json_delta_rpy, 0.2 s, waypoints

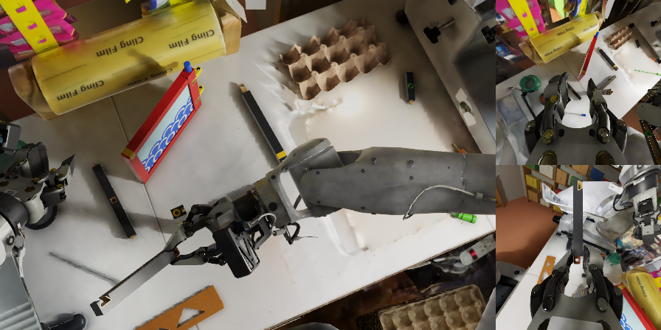R 349 59 273, -8 99 -9, 92 11 37, 18. L 531 162 316, 60 -55 -58, -57 -80 16, 31. Camera 200 2 1063, 28 -12 -95, -39 -92 0

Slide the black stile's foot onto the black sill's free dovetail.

{"right": {"position": {"x": -10.3, "y": -12.1, "z": -31.1}, "rotation": {"roll": -17.4, "pitch": -13.1, "yaw": 9.1}, "grip": 0.03}, "left": {"position": {"x": 0.1, "y": 0.0, "z": 0.1}}}
